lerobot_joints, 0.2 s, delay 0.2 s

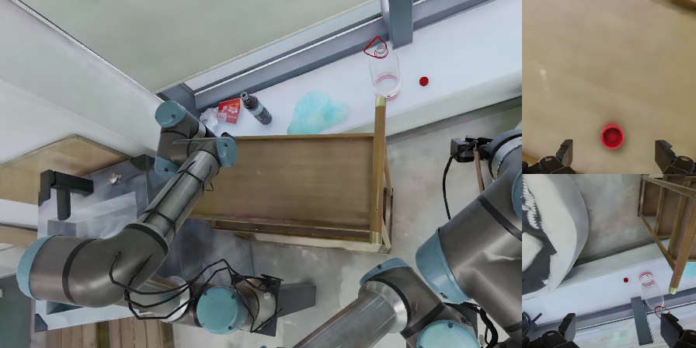R joints 45 -128 111 -96 -71 -40, 370 -320 680, 49 -1 -87, 2 100 0, 88. L joints 92 -78 119 -127 -90 -18, 465 409 319, -5 1 -100, -34 94 3, 87. Camera 139 -187 1347, 23 39 -89, 11 -92 -37
{"right_j1.pos": 44.6, "right_j2.pos": -127.6, "right_j3.pos": 111.3, "right_j4.pos": -95.6, "right_j5.pos": -70.6, "right_j6.pos": -40.3, "right_grip.pos": 100, "left_j1.pos": 92.1, "left_j2.pos": -78.5, "left_j3.pos": 118.6, "left_j4.pos": -127.3, "left_j5.pos": -89.7, "left_j6.pos": -17.9, "left_grip.pos": 100}

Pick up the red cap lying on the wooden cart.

{"right_j1.pos": 44.6, "right_j2.pos": -127.6, "right_j3.pos": 111.3, "right_j4.pos": -95.6, "right_j5.pos": -70.6, "right_j6.pos": -40.3, "right_grip.pos": 100, "left_j1.pos": 91.9, "left_j2.pos": -77.5, "left_j3.pos": 119.0, "left_j4.pos": -128.7, "left_j5.pos": -89.4, "left_j6.pos": -18.0, "left_grip.pos": 66}
